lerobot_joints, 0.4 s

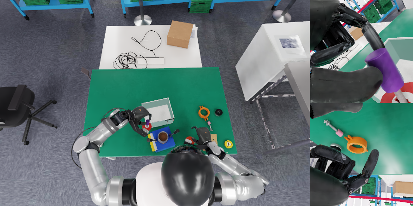R joints -1 -43 41 -117 41 -3 30, 324 -204 159, 37 33 -87, 92 -2 38, 58, tips 36 120 128, 46 154 149, 30 99 79, 7 105 80, -18 110 73. L joints -62 34 -62 -95 -39 -35 -19, 388 110 261, -3 -10 -99, -70 72 -5, 21, tips 74 -130 89, 90 -129 135, 48 -91 76, 27 -99 79, 11 -103 74. Camera 51 53 1287, 42 0 -91, -4 -100 -2
{"right_j1.pos": -0.9, "right_j2.pos": -42.9, "right_j3.pos": 40.6, "right_j4.pos": -116.7, "right_j5.pos": 41.2, "right_j6.pos": -3.4, "right_j7.pos": 29.7, "right_grip.pos": 57, "right_thumb_x.pos": 35.6, "right_thumb_y.pos": 120.0, "right_thumb_z.pos": 127.5, "right_index_x.pos": 46.2, "right_index_y.pos": 154.5, "right_index_z.pos": 148.9, "right_middle_x.pos": 29.9, "right_middle_y.pos": 99.1, "right_middle_z.pos": 79.4, "right_ring_x.pos": 6.7, "right_ring_y.pos": 105.3, "right_ring_z.pos": 80.1, "right_little_x.pos": -18.3, "right_little_y.pos": 110.3, "right_little_z.pos": 73.1, "left_j1.pos": -61.6, "left_j2.pos": 34.0, "left_j3.pos": -62.4, "left_j4.pos": -95.2, "left_j5.pos": -39.0, "left_j6.pos": -35.1, "left_j7.pos": -19.1, "left_grip.pos": 20, "left_thumb_x.pos": 74.3, "left_thumb_y.pos": -130.3, "left_thumb_z.pos": 88.6, "left_index_x.pos": 90.3, "left_index_y.pos": -128.6, "left_index_z.pos": 135.2, "left_middle_x.pos": 47.6, "left_middle_y.pos": -91.2, "left_middle_z.pos": 75.6, "left_ring_x.pos": 27.3, "left_ring_y.pos": -98.9, "left_ring_z.pos": 79.3, "left_little_x.pos": 11.0, "left_little_y.pos": -103.4, "left_little_z.pos": 74.3}

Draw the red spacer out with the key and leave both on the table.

{"right_j1.pos": 3.3, "right_j2.pos": -32.9, "right_j3.pos": 27.3, "right_j4.pos": -101.7, "right_j5.pos": 33.3, "right_j6.pos": -9.4, "right_j7.pos": 36.3, "right_grip.pos": 42, "right_thumb_x.pos": 35.5, "right_thumb_y.pos": 127.0, "right_thumb_z.pos": 119.5, "right_index_x.pos": 45.5, "right_index_y.pos": 147.0, "right_index_z.pos": 147.7, "right_middle_x.pos": 29.9, "right_middle_y.pos": 99.1, "right_middle_z.pos": 79.4, "right_ring_x.pos": 6.7, "right_ring_y.pos": 105.3, "right_ring_z.pos": 80.1, "right_little_x.pos": -18.3, "right_little_y.pos": 110.3, "right_little_z.pos": 73.1, "left_j1.pos": -50.3, "left_j2.pos": 45.0, "left_j3.pos": -59.3, "left_j4.pos": -98.3, "left_j5.pos": -40.2, "left_j6.pos": -27.3, "left_j7.pos": 0.2, "left_grip.pos": 0, "left_thumb_x.pos": 74.4, "left_thumb_y.pos": -130.2, "left_thumb_z.pos": 89.0, "left_index_x.pos": 90.2, "left_index_y.pos": -128.1, "left_index_z.pos": 135.0, "left_middle_x.pos": 47.6, "left_middle_y.pos": -91.2, "left_middle_z.pos": 75.6, "left_ring_x.pos": 27.3, "left_ring_y.pos": -98.9, "left_ring_z.pos": 79.3, "left_little_x.pos": 11.0, "left_little_y.pos": -103.4, "left_little_z.pos": 74.2}
